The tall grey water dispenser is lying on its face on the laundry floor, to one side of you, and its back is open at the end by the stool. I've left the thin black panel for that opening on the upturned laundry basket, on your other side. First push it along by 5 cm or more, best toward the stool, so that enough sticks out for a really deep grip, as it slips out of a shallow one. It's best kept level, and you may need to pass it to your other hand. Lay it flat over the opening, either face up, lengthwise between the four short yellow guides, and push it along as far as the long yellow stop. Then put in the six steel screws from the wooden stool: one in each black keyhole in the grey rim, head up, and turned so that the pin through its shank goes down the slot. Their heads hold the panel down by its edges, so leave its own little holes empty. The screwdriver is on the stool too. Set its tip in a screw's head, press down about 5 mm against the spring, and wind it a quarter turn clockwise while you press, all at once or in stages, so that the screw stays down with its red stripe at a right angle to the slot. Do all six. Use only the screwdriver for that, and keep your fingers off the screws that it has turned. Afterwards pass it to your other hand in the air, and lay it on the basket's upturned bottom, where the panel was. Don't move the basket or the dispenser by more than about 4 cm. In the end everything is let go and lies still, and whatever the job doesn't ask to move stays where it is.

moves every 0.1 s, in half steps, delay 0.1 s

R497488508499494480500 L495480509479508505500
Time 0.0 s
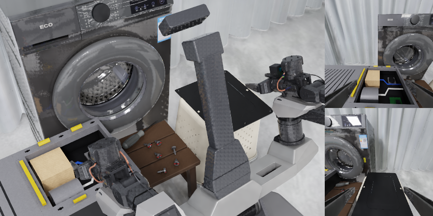C542 R584721529449543574582499557089 L446716438448541575582500557089

R494474517499486458500 L490462519460518511500
R490466529496482451500 L482448532452522512500
R490470533494482451500 L481454536450526510500
R486476534492478451500 L477460537451526508500
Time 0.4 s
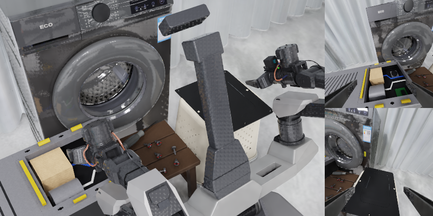C542 R583717532456556570573478564089 L444710441452555568587521544089

R487478539490478450500 L477462541453528506500
R486484545488476452500 L476470547455532506500
R484488546486474456500 L472474549455532504500
R483496550483470458500 L472484549455534502500
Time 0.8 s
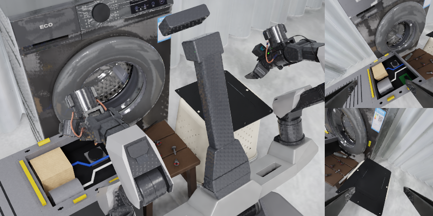C542 R581713539466573560550460577089 L439703448460573556591538515089

R487498555483472458500 L469486551458536501500
R492506561483474460500 L467496550458536499500
R484510558481466461500 L467500552460536499500
R490520563478466465500 L469510552460538497500
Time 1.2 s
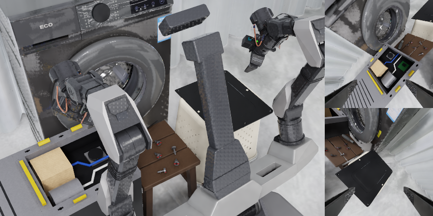C542 R579712548477586546519458589089 L433700456471586541589540479089

R490524563476464467500 L471514553462540495500
R496532564474466468500 L471522553463542491500
R496538564471462472500 L471528551463542489500
R502548565471462476500 L474536549465542487500
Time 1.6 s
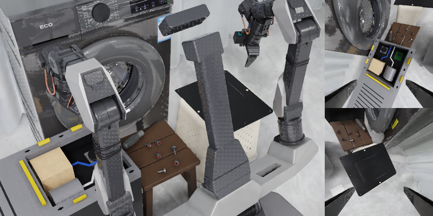C542 R578716559488595528485471594089 L428702465482596523579528445089

R504554563469462478500 L476542547467544488500
R508562560466462482500 L479548542470544484500
R511566558466462484500 L481552540470544482500
R509548537479478491500 L489536525481524488500
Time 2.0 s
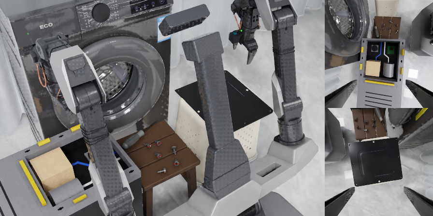C542 R579725570497600506456493589089 L423709472495600505558507419089

R504524517490494497500 L496520514493506495500
L504502502
R498496502 L504498502
hold
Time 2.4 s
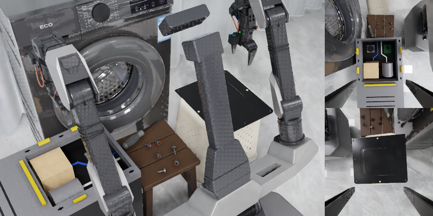C542 R580730573500600499451501587089 L422713474499600499552500415089

hold
hold
hold
hold
R505508505502500500460 L511506507504504499460
